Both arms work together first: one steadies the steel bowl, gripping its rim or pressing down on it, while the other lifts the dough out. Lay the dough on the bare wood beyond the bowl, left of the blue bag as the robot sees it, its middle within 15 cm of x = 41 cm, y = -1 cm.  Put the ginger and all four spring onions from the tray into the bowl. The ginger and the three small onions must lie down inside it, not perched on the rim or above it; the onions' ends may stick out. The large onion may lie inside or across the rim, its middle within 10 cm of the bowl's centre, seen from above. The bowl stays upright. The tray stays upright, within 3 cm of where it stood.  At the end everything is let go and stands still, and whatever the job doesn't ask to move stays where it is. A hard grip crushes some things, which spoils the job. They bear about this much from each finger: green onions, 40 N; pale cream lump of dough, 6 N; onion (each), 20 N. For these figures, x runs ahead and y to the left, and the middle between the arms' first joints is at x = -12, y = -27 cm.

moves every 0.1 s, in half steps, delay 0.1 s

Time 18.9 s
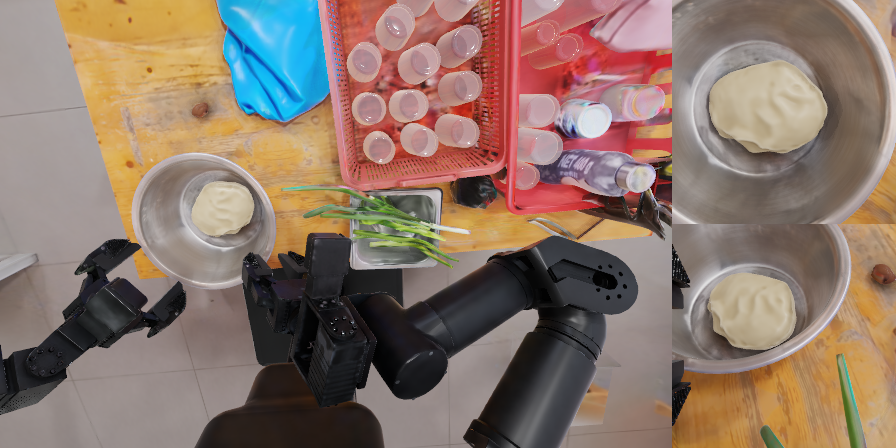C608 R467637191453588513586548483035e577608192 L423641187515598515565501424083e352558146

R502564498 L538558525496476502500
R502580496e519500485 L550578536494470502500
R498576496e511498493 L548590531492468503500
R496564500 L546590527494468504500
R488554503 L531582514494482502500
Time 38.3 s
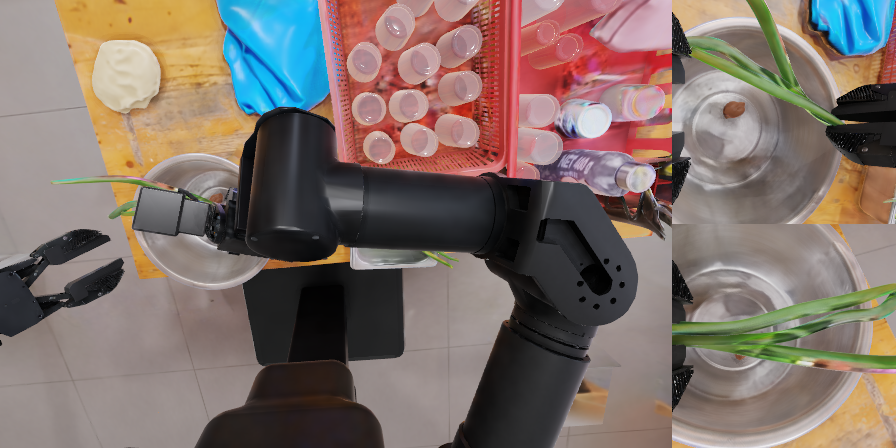C608 R449644206457588482522530593014e549580214 L407631195554582519534500406032e356584103

R486558501 L385502420500506494500e543498437
R493544491e494514498 L446498470502500494500
R498534498e498504500 L485496491
R502530500 L494498498
R500516500 Le494476498
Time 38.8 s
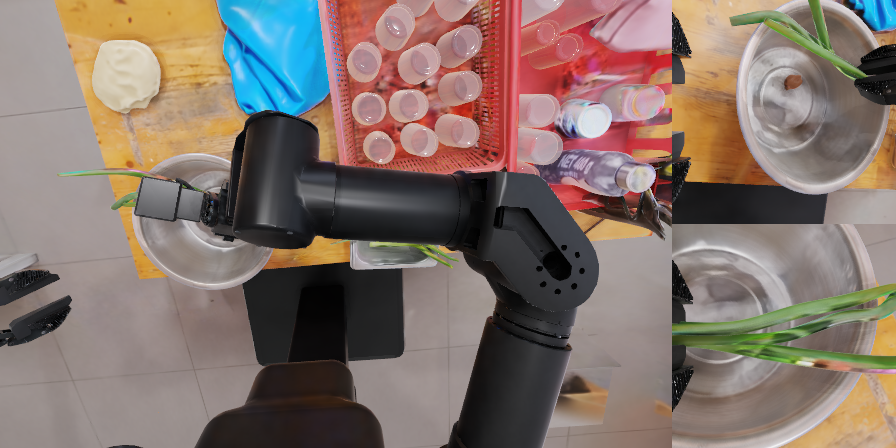C608 R444656208456588483522529593014e545585214 L381631177558579517527501404032e367586085

R500508496 Le494476498
hold
hold
hold
hold
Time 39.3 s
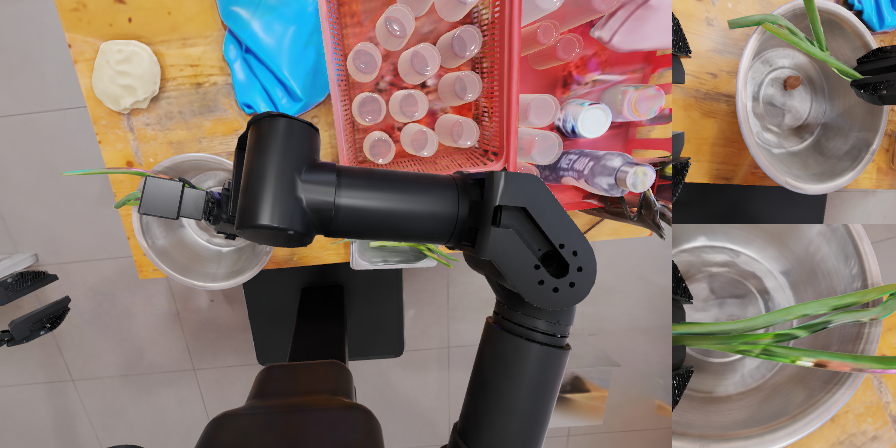C608 R444657208457588483522529593014e545585213 L381631177558579517527501404032e366584085

hold
hold
hold
hold
R500500500500500500514
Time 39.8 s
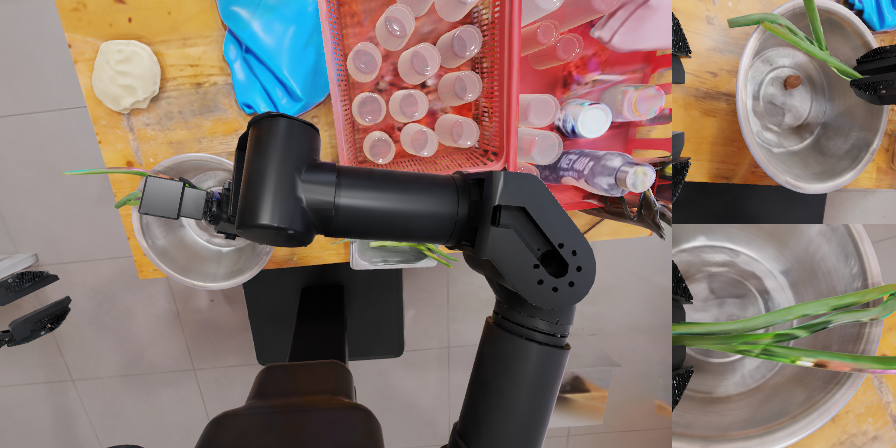C608 R444657208457588483522529593014e545585213 L381631177559579517527501404032e366584085

R500500500500500500508
R506478502500500500506
R512458505
R521430510
R528414508
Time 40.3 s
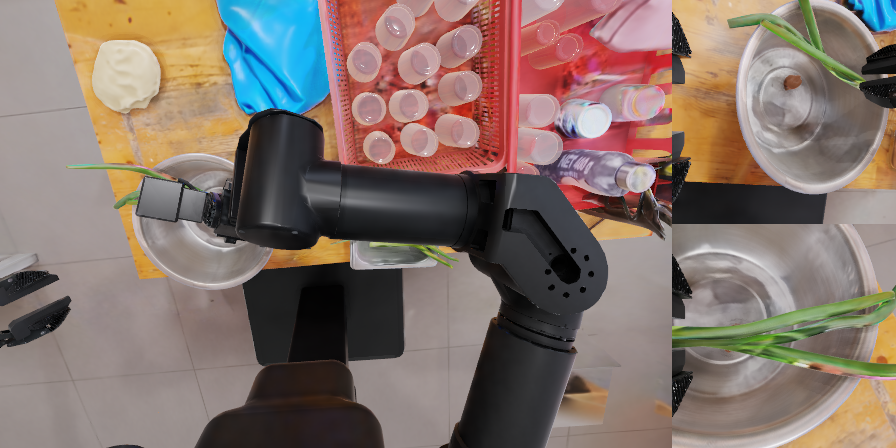C608 R445654207457588482522529593021e546583214 L381631177559579517527501404032e366583085

R571444495510498501500
R612482480518498501500
R631504463516496499500
R625504455516496501500
R627504459516496501500
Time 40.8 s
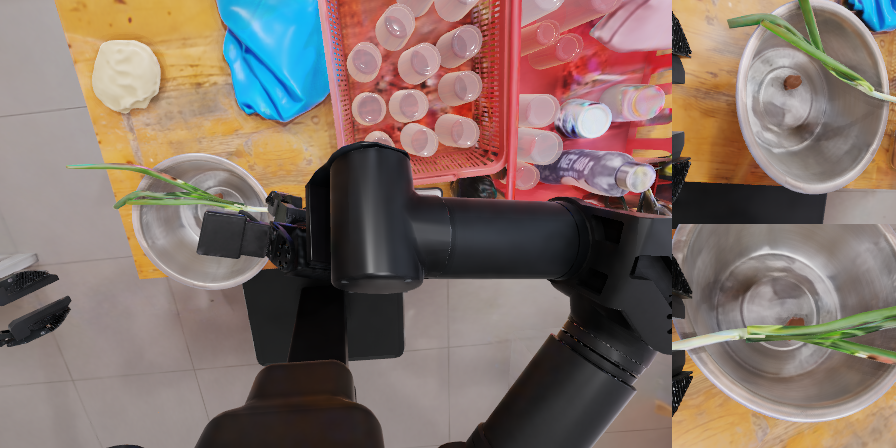C608 R467644205457590490522521595021e567578209 L381631177559579517527501404032e366583085

R627504457516496501500
R627504459516496501500
R627506457516496499500
R627506459516498499500
R625504457514498501500
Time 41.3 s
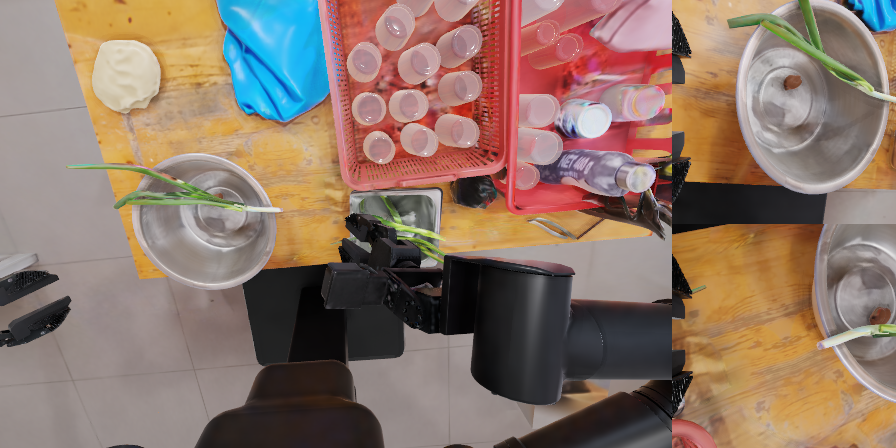C608 R504646196456590505521504598021e602574176 L381631177559579517527501404032e366583085

R619506454512498499500
R610508452510498499500
R586510452504498500500
R569510459502500500500e452396388
R548508475e458418441
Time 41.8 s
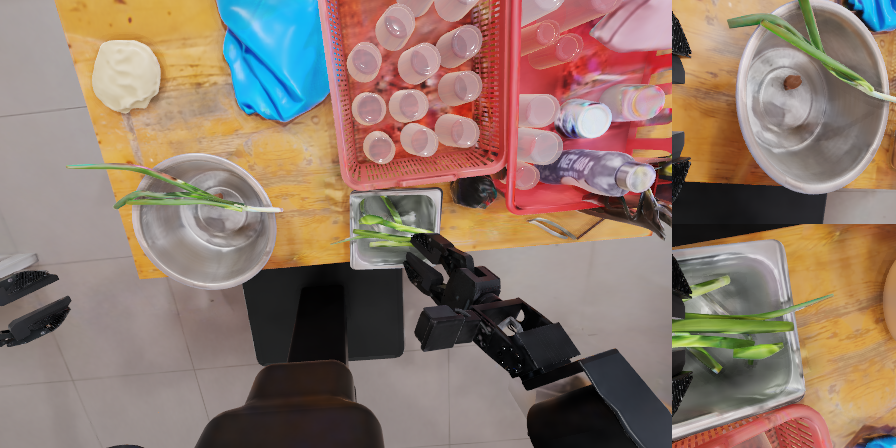C608 R532646189456588516518491598021e610550125 L381631177559579517527501404032e366583085

R541510481498502500500
R521504491
R508502497
hold
hold
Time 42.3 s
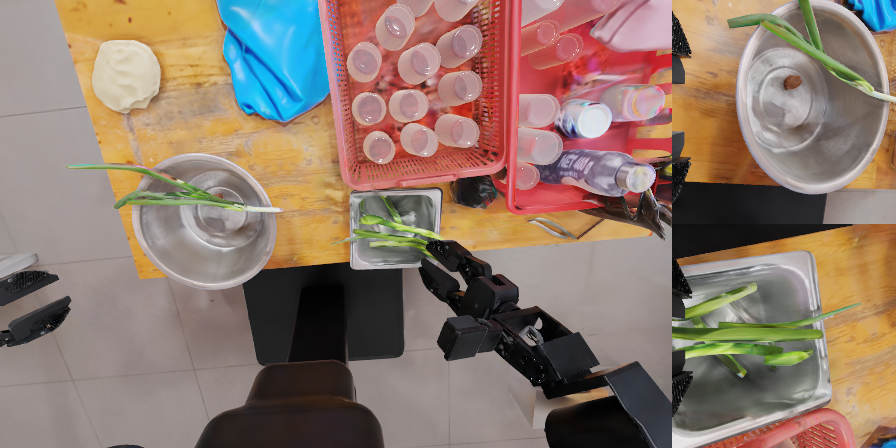C608 R538647186456588517519491598021e604540117 L381631177559579517527501404032e366583085

R494516506488502503500
R487530511476502504500
R483538517480500503500
R483542517488500501500
R485536507494500502500
R490526503
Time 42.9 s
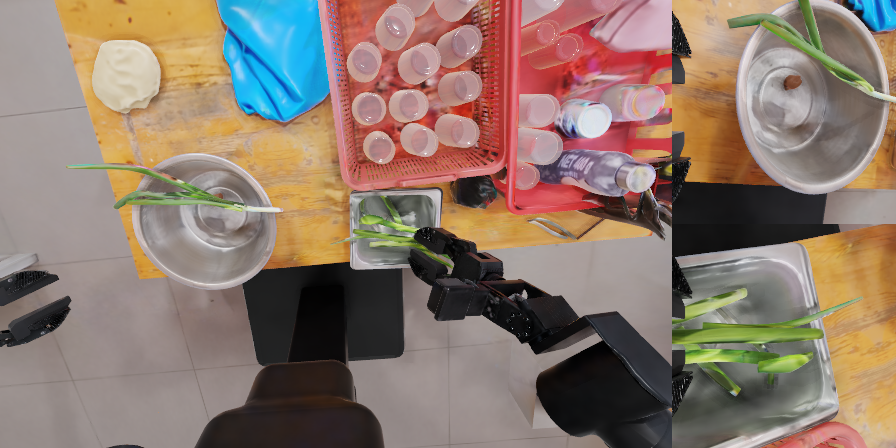C608 R534655188453588505520505598021e611551132 L381631177559579517527501404032e366583085

R492522499
R492520499
R496512500
R500504500
hold
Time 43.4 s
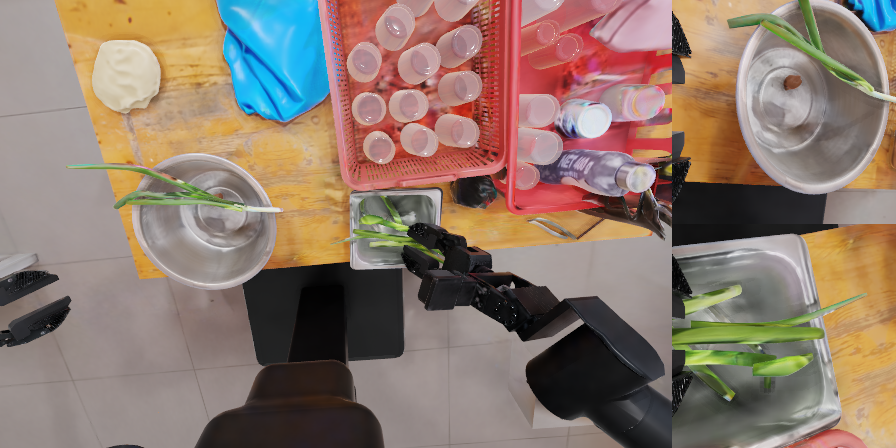C608 R531659188453588504519506598021e612555137 L381631177559579517527501404032e366583085

hold
R502502500500500498494
R502502500500500498494
R498498502500500500489
R498498502500500500490
R500500502500500500492
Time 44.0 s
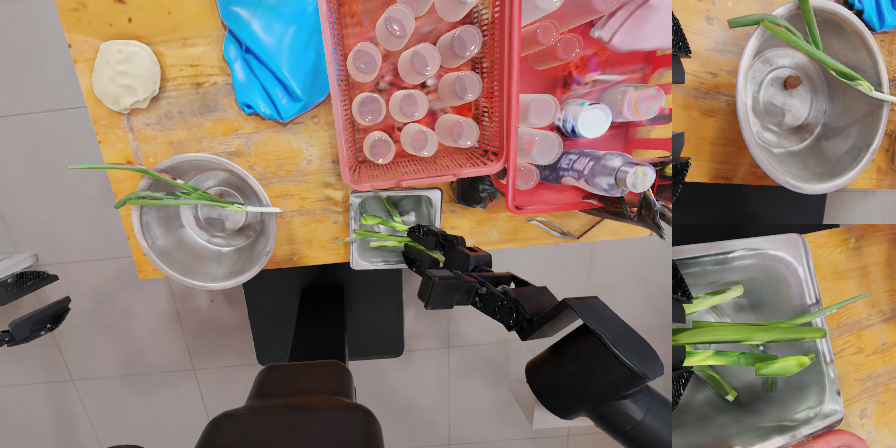C608 R532660188453588504520506598012e612555138 L381631177559579517527501404032e366583085

hold
R500484500
R500470500
R502454502
R502446502
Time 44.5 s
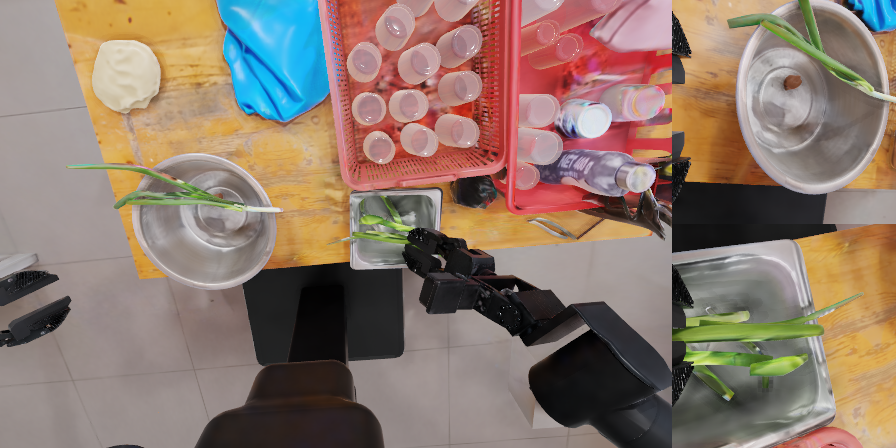C608 R531655188453588503520507598008e612554136 L381631177559579517527501404032e366583085

R502454504
R502466504e493476487
R500484502e494482496
R500496500
hold
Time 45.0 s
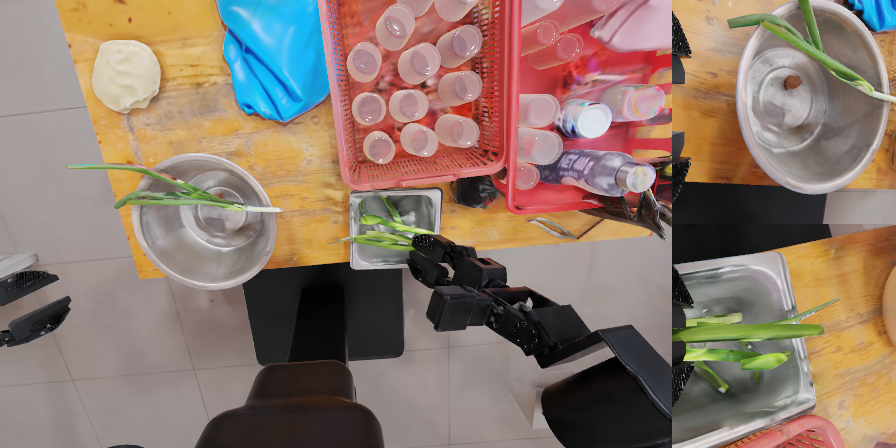C608 R532647189453588504520506598008e611550133 L381631177559579517527501404032e366583085

hold
R480498501
R460496501500500498500
R428494503500500494500
R403492505501500490500
R383486512505498490500
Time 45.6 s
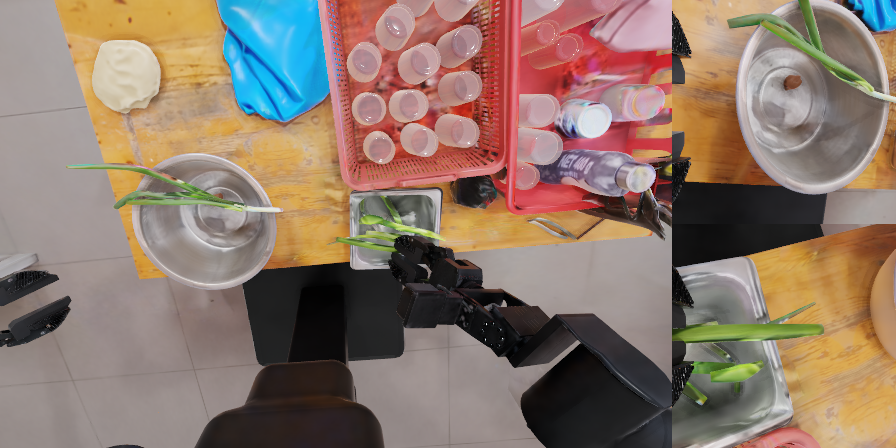C608 R521647187456590503523508597008e611560148 L381631177559579517527501404032e366583085

R370486519505500488500e385636745
R353486516503500486500e343594738
R335488506499498482500e305554731
R325490504500496478500e277518711
R325494506500498474500e263486674
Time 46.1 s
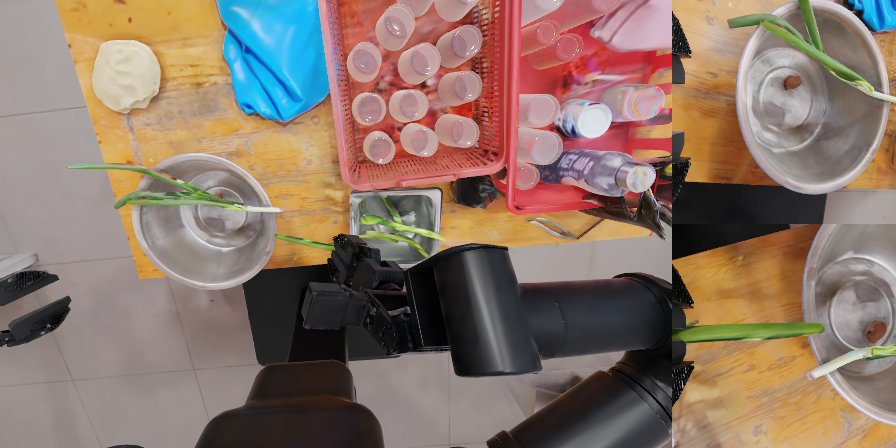C608 R491644190460591504525507596008e590582190 L381631177559579517527501404032e366583085

R343500509502500474500e281464619
R365500513501504482500
R377500515501506488500
R375502513501506488500
R403532511501506488500e380478500
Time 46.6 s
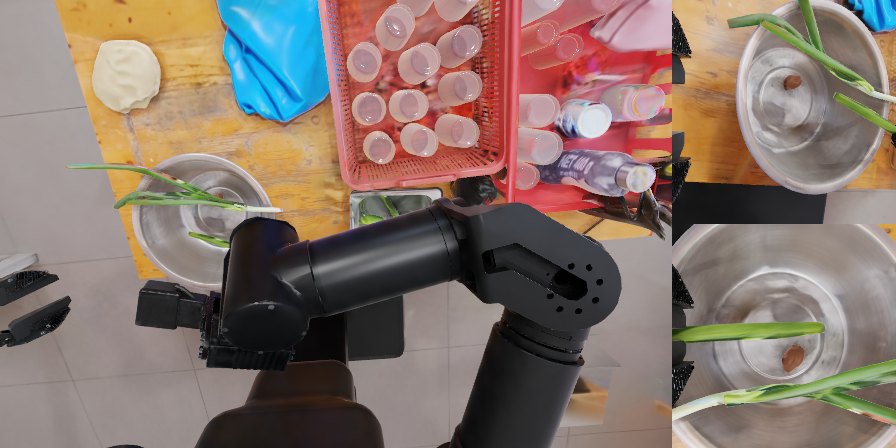C608 R456643190474596504526503596008e544577215 L381631177559579517527501404032e366583085

R429562511501504490500e411504490
R469586510501504492500
R492596501
R504590496
R503576492496500496500
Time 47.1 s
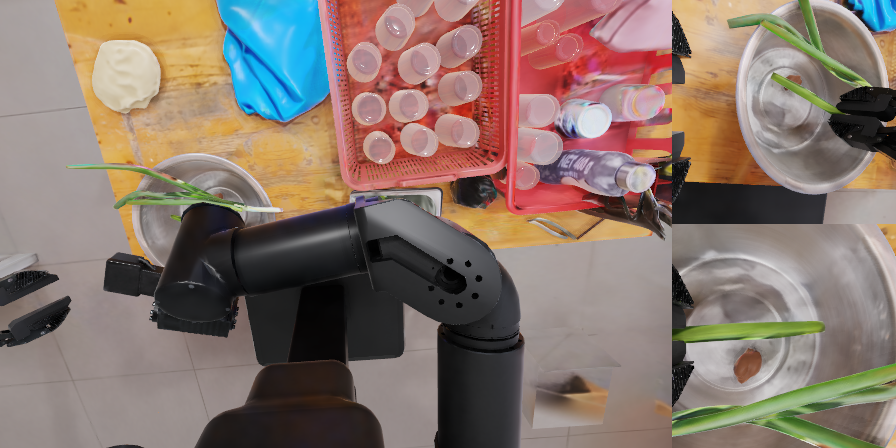C608 R440660192480598506529500596008e524582213 L381631177559579517527501404032e366583085

R500554496
R502542496
R502532498e501534490
R502528496e501532490
R500514496
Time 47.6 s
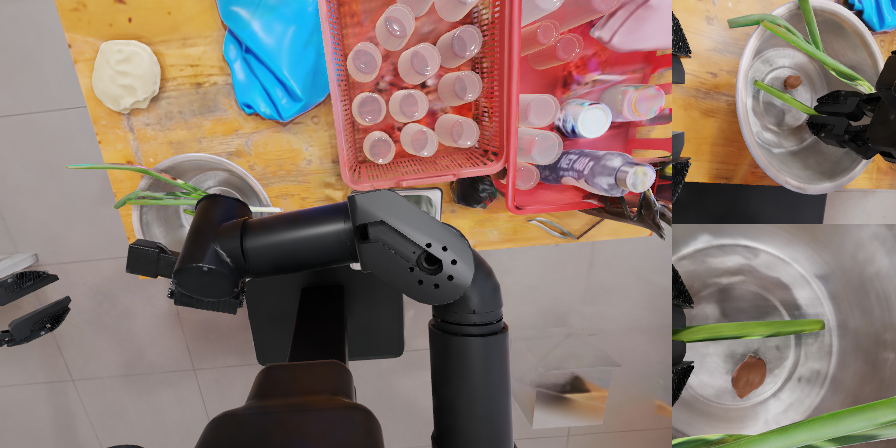C608 R440672192482598505529501596008e523590211 L381631177559579517527501404032e366583085

R500504498
hold
hold
R500500500500500500514
R500500500500500500514
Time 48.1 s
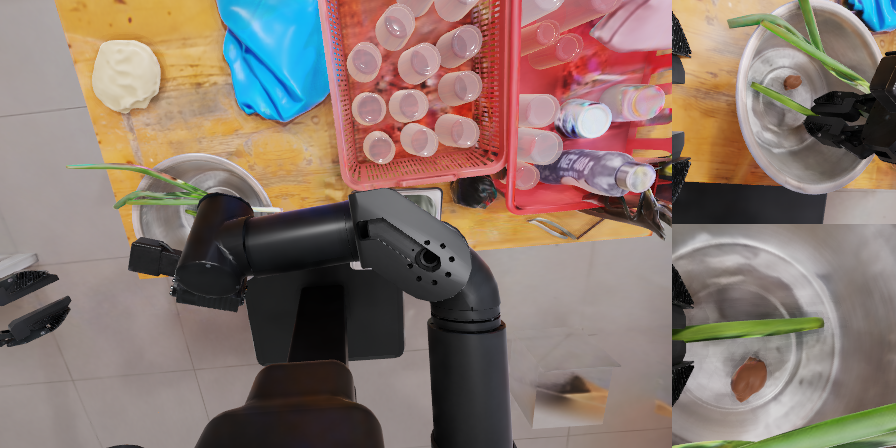C608 R440673192482598505529501596008e523592211 L381631177559579517527501404032e366583085

R504478498500500500511
R506456498500500500505
R504426502
R504408504
R524396508
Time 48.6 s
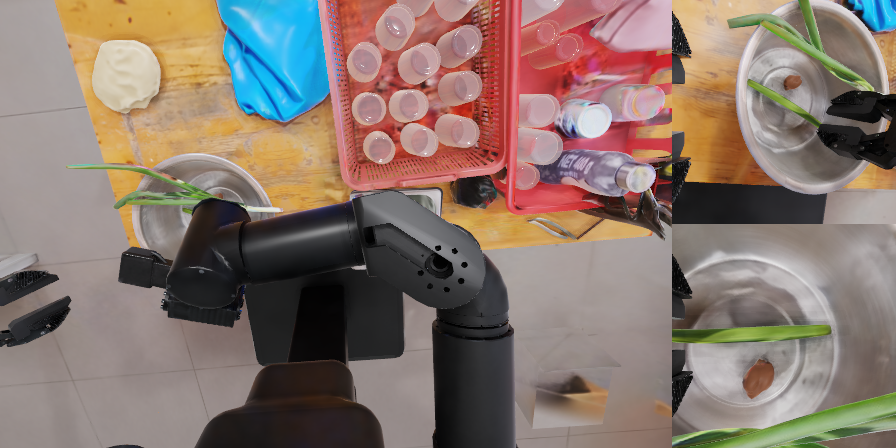C608 R442663190483598503529502596021e526587212 L381631177559579517527501404032e366583085

R547392509502500504500
R589436510499496508500
R620480508497494510500
R638504500493494508500e656514481
R635504495493492510500e655518463
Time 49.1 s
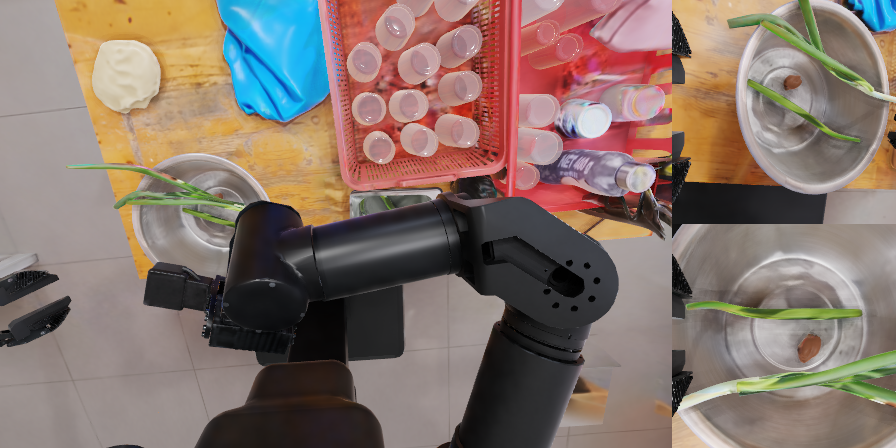C608 R463647192477597501527505596021e548579213 L381631177559579517527501404032e366583085

R635504497493492510500
R633506497493494510500
R632506499495494510500
R632504499495494510500
R632502501495496510500e619516370
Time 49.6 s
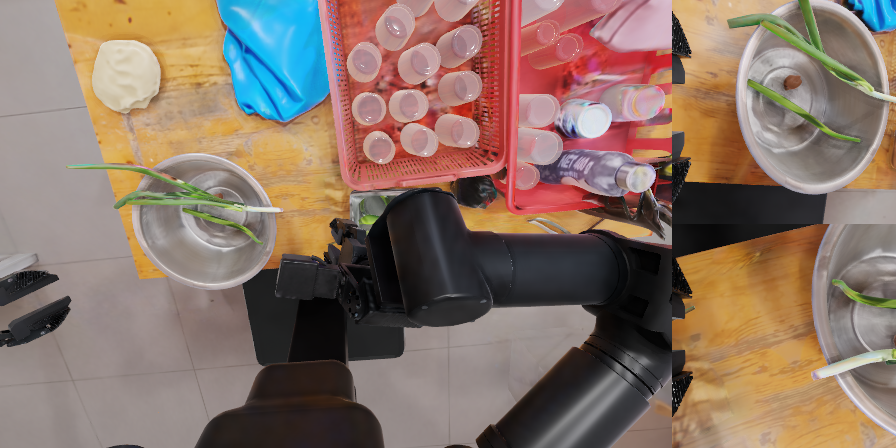C608 R498649193470595494519513597021e585584196 L381631177559579517527501404032e366583085

R632502503495496510500e626466336
R640502500495494508500e628394304
R665500496493490508500e616328278
R669496488494484506500e585304289
R666496472492478503500e547310315
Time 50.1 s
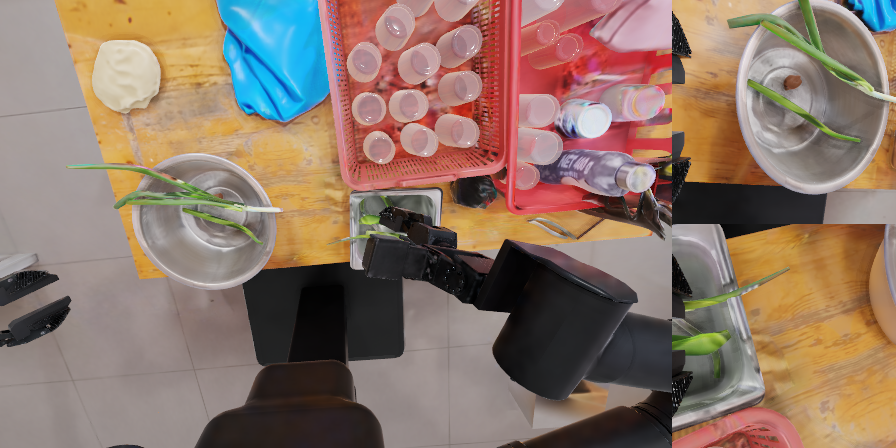C608 R519651198460592493522516596021e606577169 L381631177559579517527501404032e366583085

R637498461492478497500e515346373
R589502466492486495500e494406437
R531504486
R504504494
hold
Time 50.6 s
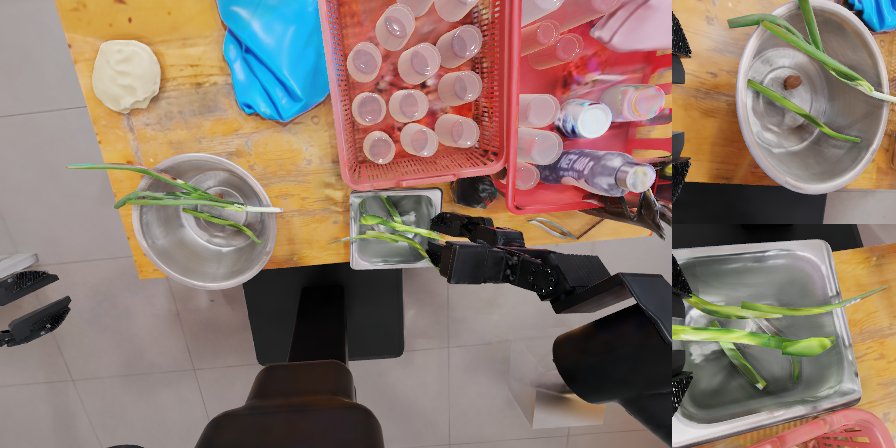C608 R541651194461591486512520597021e612553146 L381631177559579517527501404032e366583085

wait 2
R490516497
R482532497
R477542490
R477546488
R483538489
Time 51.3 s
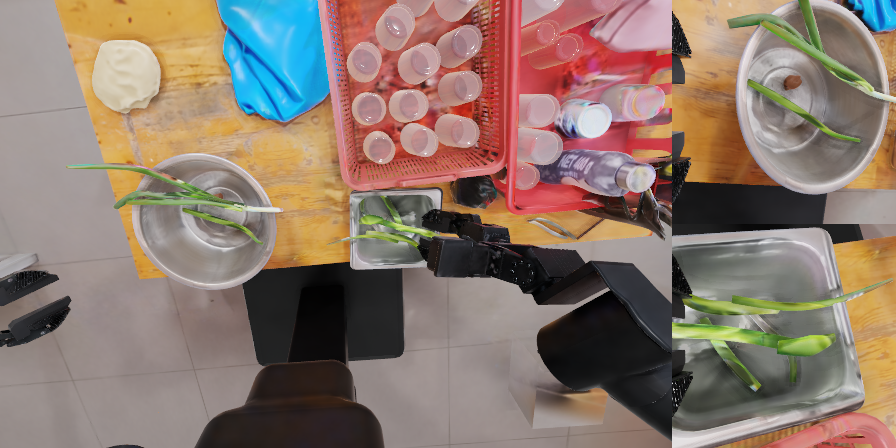C608 R537657194461591487512519597021e612558149 L381631177559579517527501404032e366583085

R487528491
R492522495
R492520495
R496512498
R498504500
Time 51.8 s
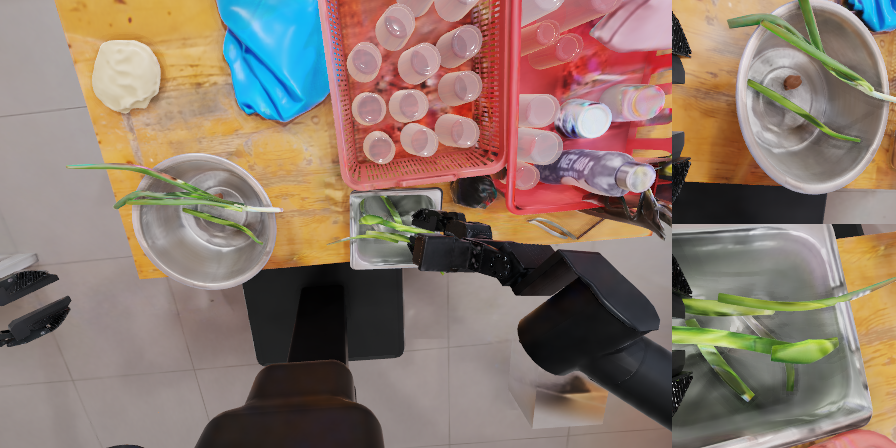C608 R534663192461591486512520597021e612563152 L381631177559579517527501404032e366583085

hold
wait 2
R500500500500500500494
R500500500500500500494
R500498500500500500489
R500498500500500500490
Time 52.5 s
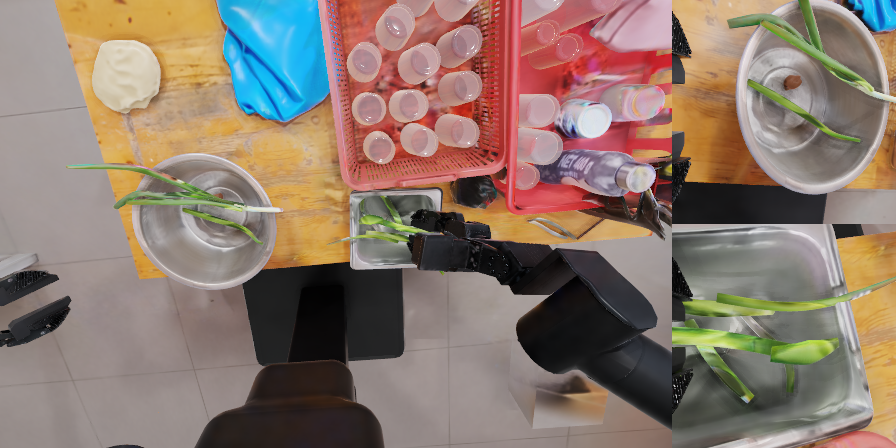C608 R534664192461591486512520597016e612564153 L381631177559579517527501404032e366583085

R500498500500500500491
hold
R500486502
R500472500
R500456502
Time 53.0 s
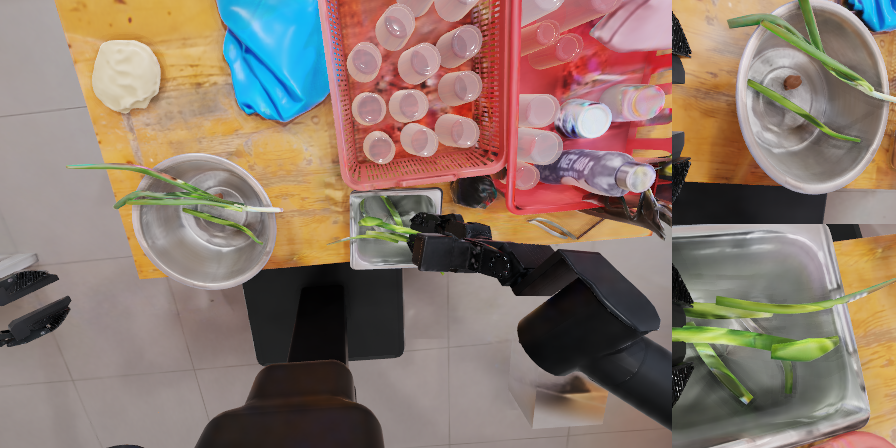C608 R534662192461591486512521597009e612563152 L381631177559579517527501404032e366583085

R500446502
R500442504
R502442504
R502456504
R502470506
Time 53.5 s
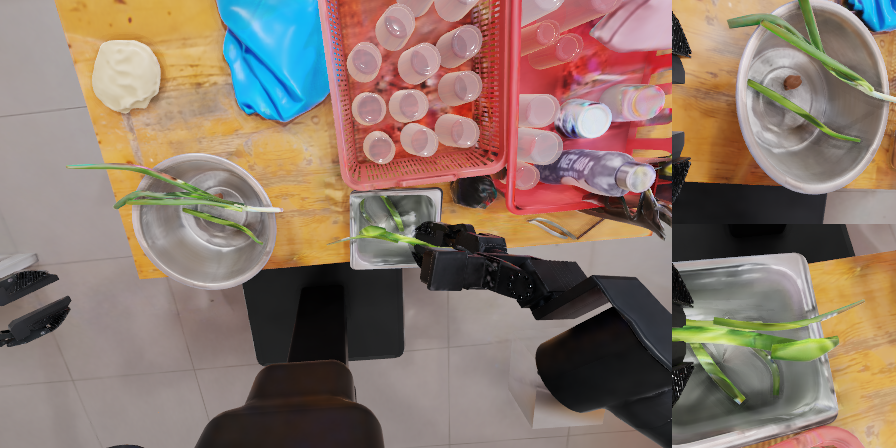C608 R534649192461591485512521597009e612557149 L381631177559579517527501404032e366583085

R500486502
R500496502
hold
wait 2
R478498498500500498500
R456498497
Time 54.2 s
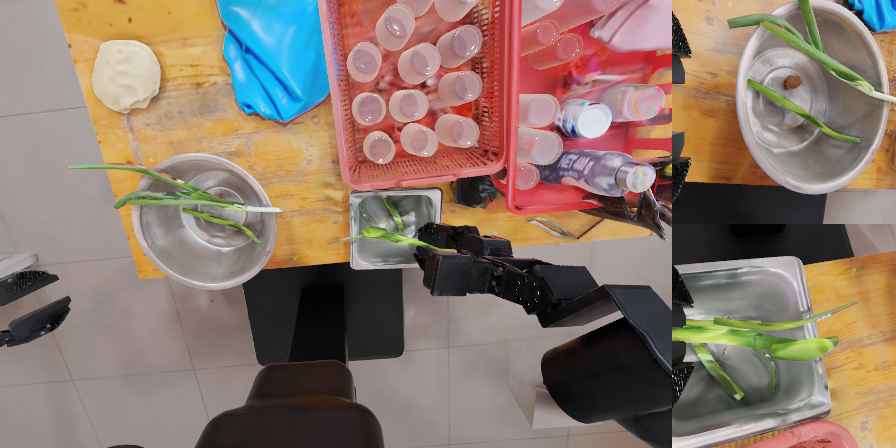C608 R534646192461591486513521597009e611558151 L381631177559579517527501404032e366583085

R412494496502496496500
R388494496502496494500
R358490496504494494500e381622706
R351486504506496494500e368510691
R338490499505498488500e346452690
